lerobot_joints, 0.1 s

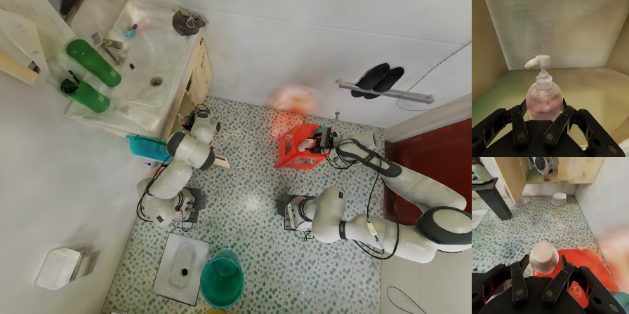R joints 70 -46 -99 -151 -12 148 -93, 426 -437 548, 16 63 -76, 97 -25 0, 76. L joints -49 55 37 -112 58 134 -148, 601 490 447, 28 88 -37, 95 -30 0, 76. Camera 72 -1 1550, 23 5 -97, 7 -100 -3
{"right_j1.pos": 69.8, "right_j2.pos": -45.6, "right_j3.pos": -98.8, "right_j4.pos": -151.2, "right_j5.pos": -12.0, "right_j6.pos": 147.7, "right_j7.pos": -93.5, "right_grip.pos": 85, "left_j1.pos": -49.2, "left_j2.pos": 55.3, "left_j3.pos": 37.1, "left_j4.pos": -112.0, "left_j5.pos": 57.5, "left_j6.pos": 133.9, "left_j7.pos": -147.5, "left_grip.pos": 85}

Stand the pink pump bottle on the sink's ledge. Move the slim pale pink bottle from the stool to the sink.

{"right_j1.pos": 69.9, "right_j2.pos": -45.6, "right_j3.pos": -99.0, "right_j4.pos": -151.1, "right_j5.pos": -12.1, "right_j6.pos": 147.6, "right_j7.pos": -93.6, "right_grip.pos": 39, "left_j1.pos": -50.3, "left_j2.pos": 55.8, "left_j3.pos": 38.1, "left_j4.pos": -112.1, "left_j5.pos": 56.3, "left_j6.pos": 134.5, "left_j7.pos": -146.9, "left_grip.pos": 41}
